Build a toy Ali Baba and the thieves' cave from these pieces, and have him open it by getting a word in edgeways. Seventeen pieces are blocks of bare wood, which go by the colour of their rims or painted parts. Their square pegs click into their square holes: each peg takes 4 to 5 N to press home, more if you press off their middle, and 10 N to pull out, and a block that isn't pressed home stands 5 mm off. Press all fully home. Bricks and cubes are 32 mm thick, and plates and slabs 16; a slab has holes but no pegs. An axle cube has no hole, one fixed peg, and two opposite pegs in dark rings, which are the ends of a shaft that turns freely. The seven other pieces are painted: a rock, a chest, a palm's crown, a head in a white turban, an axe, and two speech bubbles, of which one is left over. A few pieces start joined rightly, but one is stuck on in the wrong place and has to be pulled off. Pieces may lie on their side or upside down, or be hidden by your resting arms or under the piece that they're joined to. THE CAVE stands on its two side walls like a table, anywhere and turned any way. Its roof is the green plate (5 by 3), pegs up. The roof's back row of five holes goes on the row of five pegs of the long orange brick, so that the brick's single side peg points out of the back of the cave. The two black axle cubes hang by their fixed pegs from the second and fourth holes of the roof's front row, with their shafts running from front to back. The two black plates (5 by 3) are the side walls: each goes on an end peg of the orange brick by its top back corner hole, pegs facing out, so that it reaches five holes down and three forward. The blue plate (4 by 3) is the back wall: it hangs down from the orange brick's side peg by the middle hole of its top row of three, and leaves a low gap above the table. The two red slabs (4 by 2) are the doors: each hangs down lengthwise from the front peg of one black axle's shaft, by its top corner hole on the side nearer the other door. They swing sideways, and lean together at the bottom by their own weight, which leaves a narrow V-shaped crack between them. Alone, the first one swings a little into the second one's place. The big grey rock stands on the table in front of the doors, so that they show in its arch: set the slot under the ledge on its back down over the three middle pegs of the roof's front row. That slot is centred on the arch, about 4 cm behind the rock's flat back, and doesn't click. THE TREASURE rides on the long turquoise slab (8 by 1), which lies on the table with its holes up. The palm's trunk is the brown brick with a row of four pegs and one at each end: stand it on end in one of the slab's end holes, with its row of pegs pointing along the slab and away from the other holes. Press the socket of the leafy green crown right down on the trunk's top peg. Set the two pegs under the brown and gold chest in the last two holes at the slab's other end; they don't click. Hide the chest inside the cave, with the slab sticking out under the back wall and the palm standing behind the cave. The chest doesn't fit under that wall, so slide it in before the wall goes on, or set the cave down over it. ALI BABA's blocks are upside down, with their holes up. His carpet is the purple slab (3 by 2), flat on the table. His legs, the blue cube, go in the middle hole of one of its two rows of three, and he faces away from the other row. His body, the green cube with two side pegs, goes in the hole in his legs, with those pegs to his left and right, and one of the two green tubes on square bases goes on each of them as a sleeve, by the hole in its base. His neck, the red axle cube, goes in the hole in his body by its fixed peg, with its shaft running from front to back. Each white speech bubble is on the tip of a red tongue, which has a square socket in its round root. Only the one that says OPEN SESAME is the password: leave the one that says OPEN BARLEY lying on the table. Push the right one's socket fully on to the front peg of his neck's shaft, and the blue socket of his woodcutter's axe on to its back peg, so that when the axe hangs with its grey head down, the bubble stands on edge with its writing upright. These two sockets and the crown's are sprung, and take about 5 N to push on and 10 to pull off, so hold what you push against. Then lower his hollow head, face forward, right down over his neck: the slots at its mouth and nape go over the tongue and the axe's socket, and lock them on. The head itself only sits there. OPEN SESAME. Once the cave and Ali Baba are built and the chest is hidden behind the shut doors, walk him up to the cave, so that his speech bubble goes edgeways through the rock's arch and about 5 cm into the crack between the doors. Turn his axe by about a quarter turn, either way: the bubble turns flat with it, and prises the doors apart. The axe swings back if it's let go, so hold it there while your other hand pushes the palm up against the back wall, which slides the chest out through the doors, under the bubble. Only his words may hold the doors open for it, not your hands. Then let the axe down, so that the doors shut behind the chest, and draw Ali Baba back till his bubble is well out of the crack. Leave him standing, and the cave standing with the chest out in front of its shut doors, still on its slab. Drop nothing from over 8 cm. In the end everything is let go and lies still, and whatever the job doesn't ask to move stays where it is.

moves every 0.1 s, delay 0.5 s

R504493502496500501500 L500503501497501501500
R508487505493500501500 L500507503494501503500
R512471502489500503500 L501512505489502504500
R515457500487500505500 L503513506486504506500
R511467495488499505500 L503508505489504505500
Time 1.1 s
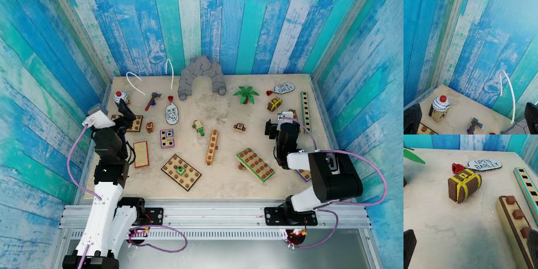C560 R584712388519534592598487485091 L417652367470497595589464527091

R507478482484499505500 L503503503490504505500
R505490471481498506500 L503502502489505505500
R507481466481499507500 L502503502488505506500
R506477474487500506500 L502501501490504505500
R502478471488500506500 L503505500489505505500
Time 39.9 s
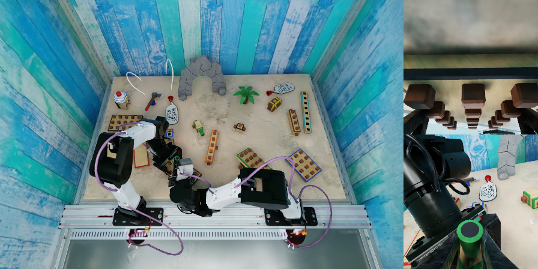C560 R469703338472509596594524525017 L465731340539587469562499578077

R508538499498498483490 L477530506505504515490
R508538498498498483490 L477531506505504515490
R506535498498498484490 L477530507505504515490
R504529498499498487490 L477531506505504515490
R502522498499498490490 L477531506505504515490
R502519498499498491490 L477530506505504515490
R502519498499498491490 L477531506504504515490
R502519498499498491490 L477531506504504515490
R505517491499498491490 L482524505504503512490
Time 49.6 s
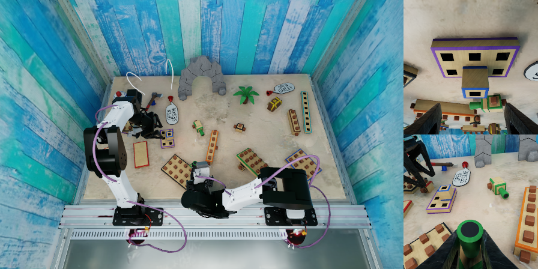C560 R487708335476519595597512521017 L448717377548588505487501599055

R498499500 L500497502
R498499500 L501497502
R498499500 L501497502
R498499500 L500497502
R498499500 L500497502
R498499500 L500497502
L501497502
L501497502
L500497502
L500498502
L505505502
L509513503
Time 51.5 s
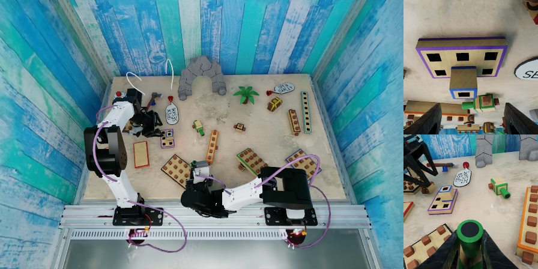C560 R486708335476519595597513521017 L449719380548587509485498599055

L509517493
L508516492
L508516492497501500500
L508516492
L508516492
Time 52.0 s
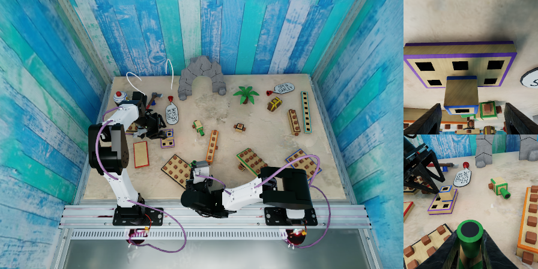C560 R486708335476519595597513521017 L452724381548587509485498599055

L508516491497502500500
L507513491497502500500
L506511491
L505510490
L505509490
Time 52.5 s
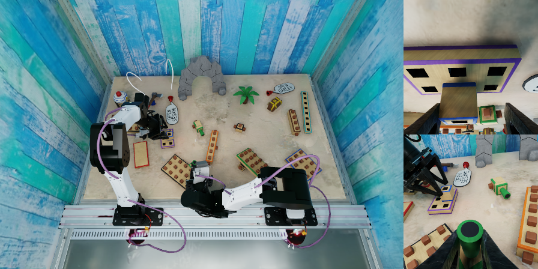C560 R486708335476519595597513521017 L453726382549587510485498599055

L505509490
L505509490
L505509490
L505509490
L505508491
L504506493
L504506493
L503506493
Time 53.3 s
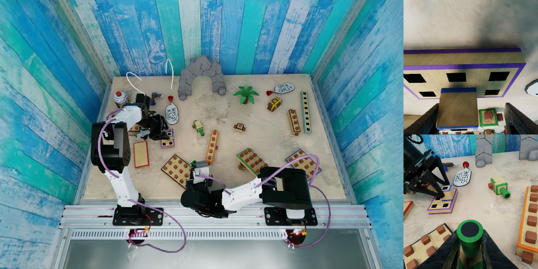C560 R486708335476519595597513521017 L454728381549587509485498599055

L503506493
L503506493
L503506493
L503506493
L503506493
L503506493
L503505494
L502503496
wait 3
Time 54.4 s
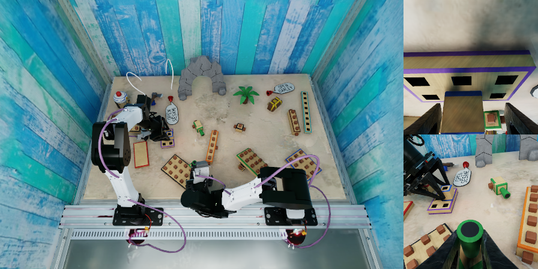C560 R486708335476519595597513521017 L454729380549587508486499599055

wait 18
L500499501
L501497501501499499500
L502497501
L502497500
L501496501
L500495502
L500495502
L500495502
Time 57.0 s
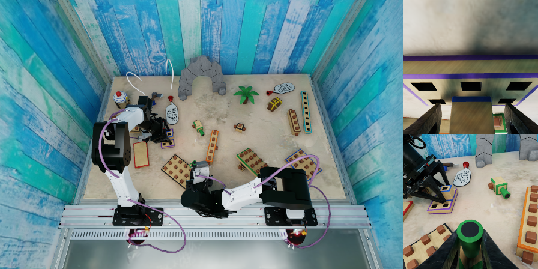C560 R486708335476519595597513521017 L455730379549587506486500599055

L500495502
L500495502
L500495502
L500495502
L500495502
L500496502
L500496502
L500496502
L500496502
L500496501
L500496501
L500497501
L499498501
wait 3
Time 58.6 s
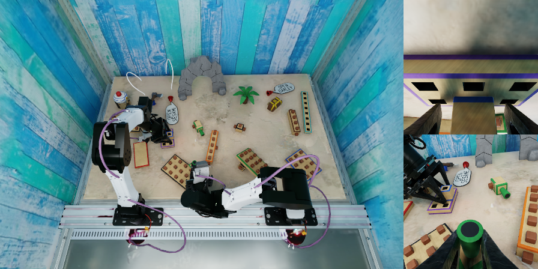C560 R486708335476519595597513521017 L455730379549587507486501599055

L500499501500500500460
L500499501500500500460
L500499501500500500463
L499499501500500500470
L499499501500500500470
L500499501500500500470
hold
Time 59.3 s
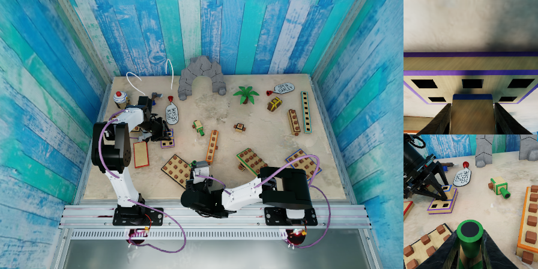C560 R486708335476519595597513521017 L455730379549587507486500599034

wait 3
R505492506501501500490
R510485512501503500490
R521475522501507501490
R530465529501509502490
R537462529501510502490
R540469526501510500490
R541479522500510497490
R533490515500507495490
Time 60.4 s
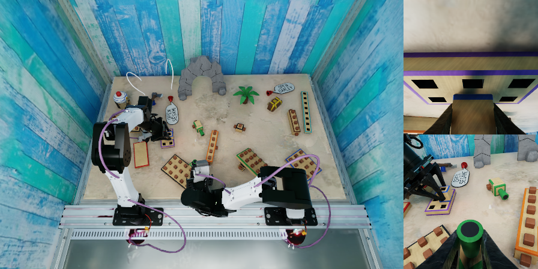C560 R488707338479519596597513519017 L456730379550587507486500599030

R536491514500508495490
R540490515500509496490
R547486518500511496490
R540487514500510497490
R541489511500510497490
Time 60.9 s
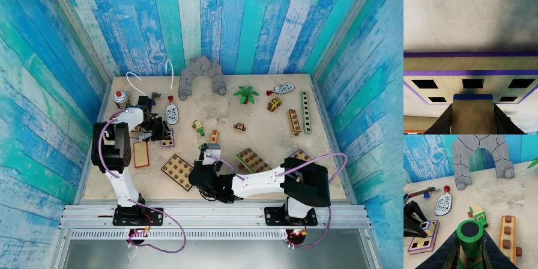C560 R498694349490517598598520507017 L456730379550587507486500599030

R544492511500511497490
R551491513500513498490
R543492510500511499490
R543493507500511499490
R545495506500511499490
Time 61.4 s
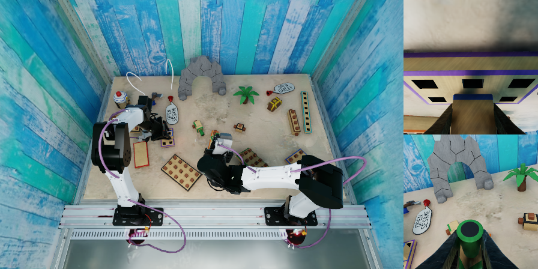C560 R511689357502517599598518495017 L456729380550587508486500599030

R553495508500513499490
R545495505500511499490
R544495504500511499490
R546497502500512499490
R553498503500514499490
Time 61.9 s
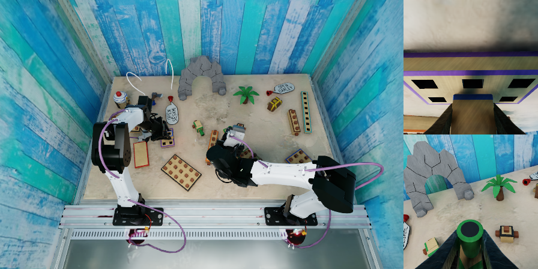C560 R523686362514517598597519483017 L456729379550587507486500599030

R544499501500511499490
R543499499500511499490
R545500498499511499490
R552500498499513499490
R542500497499511500490
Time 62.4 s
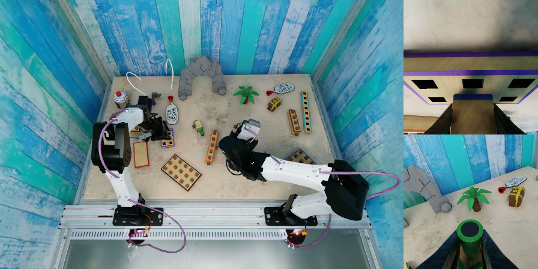C560 R539683367527517595593520469017 L456729379550587507486500599030

R541503496499510500490
R542505495498510500490
R546505495498511500490
R544504496498510501490
R538506496498508501490
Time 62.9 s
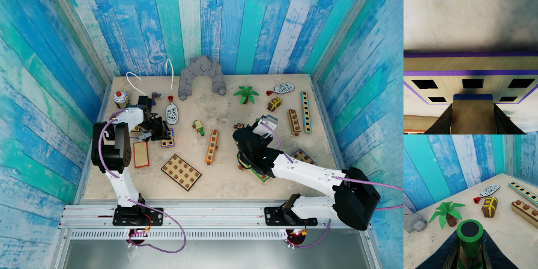C560 R557680369544516588586521454017 L456729379550587507486500599031

R532507496497506501490
R519507496497503500490
R515506497497501500490
R515507497497501500490
R517507497497502500490
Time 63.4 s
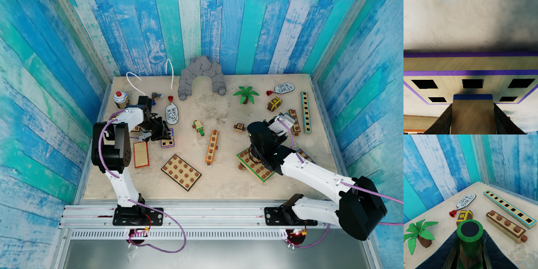C560 R574680369558516580577523440017 L456729379550587507486500599031

R514506497
R510505497497500500490
R509505497
R509504498498500501490
R510504498
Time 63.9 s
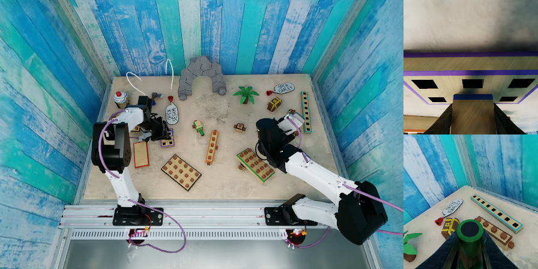C560 R581680370563517576572523435017 L456729379550587507486500599031

R509504498
R506503497
R503503497
R501502497
R501503497
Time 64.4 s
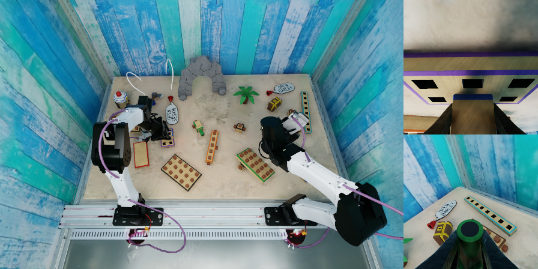C560 R585681370565519573570522432017 L456729379550587507486500599031

R501502497
R501502497
R501502497
R501502497
R501502497
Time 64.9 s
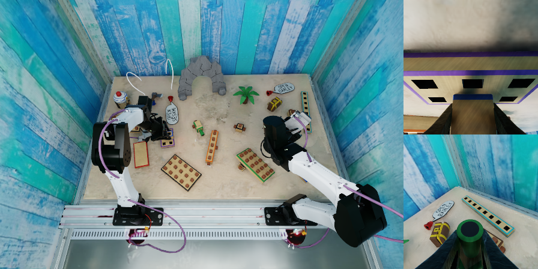C560 R586681370566520573570522432017 L456729379550587507486500599031

R501502497
hold
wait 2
L499489500
L499479499
L500468499501501500490
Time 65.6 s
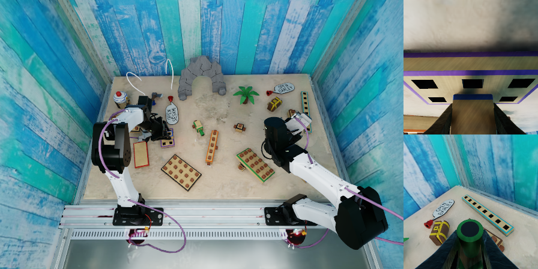C560 R587682369565520574570522432017 L456729379550587507486500599031

L500461498
L504460494504507502490
L507462491506512504490
L512467487508518506490
L513471484509522508490
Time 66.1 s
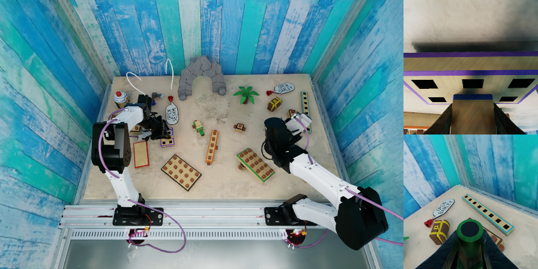C560 R587682369564520574571522433017 L456727380550587507486501599031

L511475484511524509490
L508476485512525510490
L506479486513526511490
L506480487514526511490
L506482487514527511490
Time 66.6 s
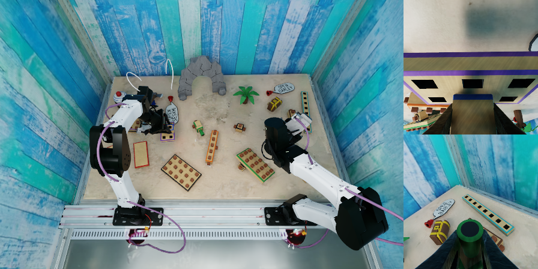C560 R587682369564520574571522433017 L460714379549587505499495600031

L505483487514527511490
L505484489514527511490
L504485489514527511490
L503486490514527511490
L503486490514528510490
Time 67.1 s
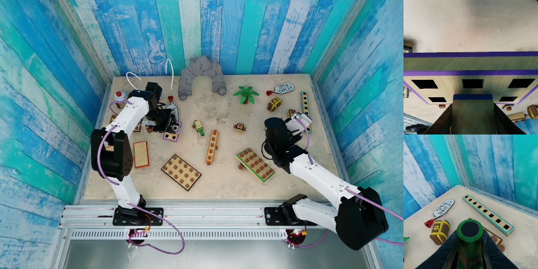C560 R587682369564520574571522433017 L466708374544590501529485594031

L503486491514528510490
L503487491515528510490
L502487491515528510490
L502487491514528510490
L502488493514528509490
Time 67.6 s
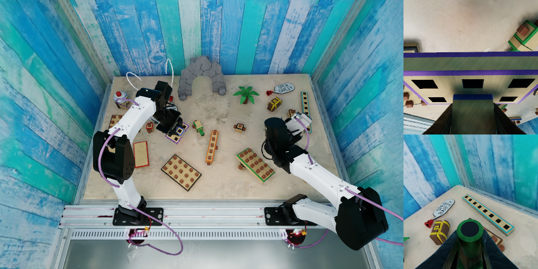C560 R587682369564520574571522433017 L472704369537593498559478578031

L502488494514528509490
L501490493514528509490
L501489493514529509490
L502489494514529509490
L502488495514529509490
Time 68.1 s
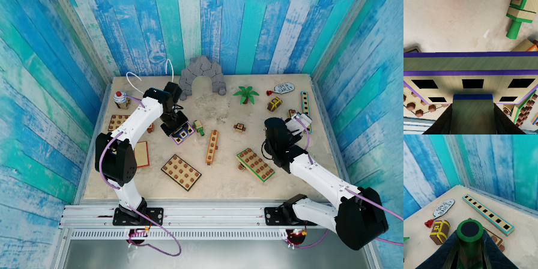C560 R587682369564520574571522433017 L476702365531595497580476555031

L502489495514529509490
L501490495514528509490
L501491496514528509490
L501490496514528508490
L501490497513529508490
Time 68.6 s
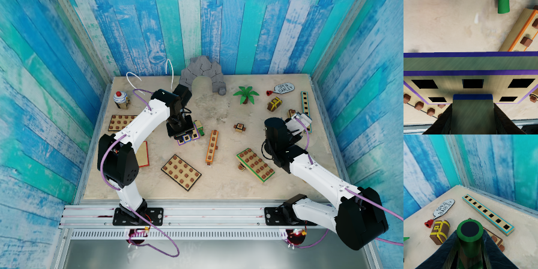C560 R587682369564520574571522433017 L481701361523597497596478519031

L501489497513529508490
L498489501512521507490
L498491501511520506490
L498491501511519506490
L499491501511519506490
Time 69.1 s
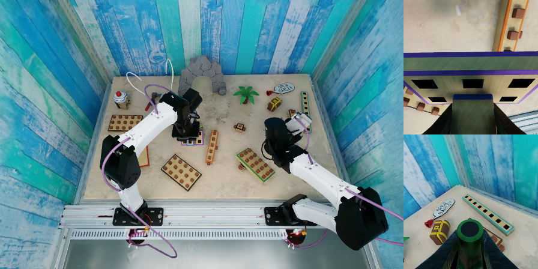C560 R587682369564520574571522433017 L484701357516599498598484488031

L500491500511519506490
L500491501511519506490
L499491501510519506490
L498491503509514505490
L496491505508509504490
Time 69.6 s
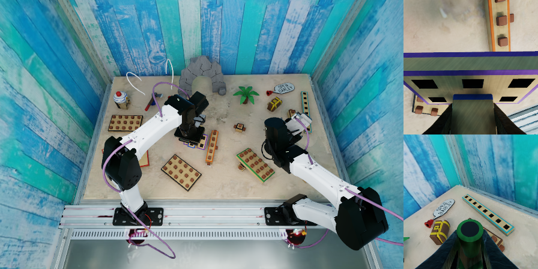C560 R587682369564520574571522433017 L487701354511599501591490460031

L495492506508506503490
L494493506507504503490
L495493506507503503490
L495493506507502502490
L495493506507502502490
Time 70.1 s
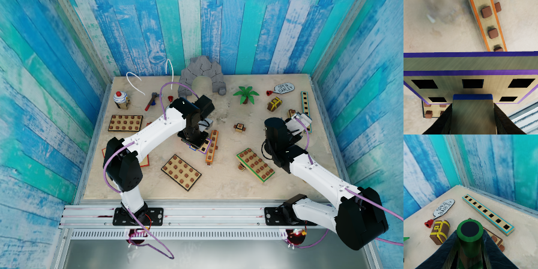C560 R587682369564520574571522433017 L489701352508600503583495444031

L495493506507502502490
L495493506506502502490
L495493506506502502490
L495493506507502502490
L495493506507502502490
L495493506506502502490
L495493505506502502490
L495493506507502502490
L495493506507502502490
L495493506506502502490
L496493505506502502490
L496493506506502502490
L496493506507502502490
L496493506506502502490
L496493506506502502490
L496493506506502502490
L496493506506502502490
L496493506507502502490
L496493505506502502490
L500494501506509503490
L504495497507517504490
L507496494507523505490
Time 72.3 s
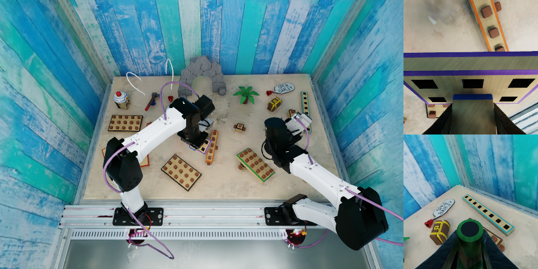C560 R587682369564520574571522433017 L488700352507600504582496442031

L508496494507526506490
L507497495508526507490
L506498495508526507490
L506499495507527508490
L506500496507527508490
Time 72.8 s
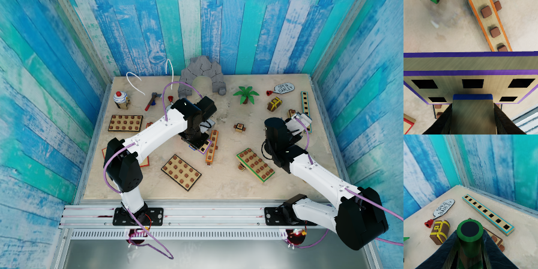C560 R587682369564520574571522433017 L489700352504600507575501434031

L506501496507527508490
L506502496507527509490
L507504496507527509490
L507505496506527510490
L507507497506526510490
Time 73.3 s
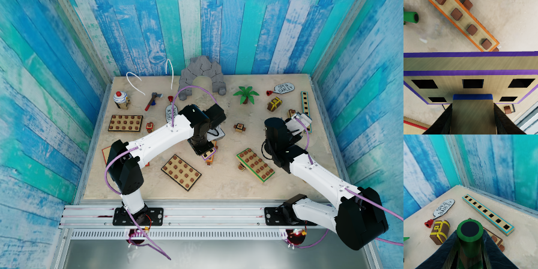C560 R587682369564520574571522433017 L493700347500599512546511412031

L508509497506526510490
L508511497506526511490
L509513496506527512490
L509516497505527512490
L509519497505526513490
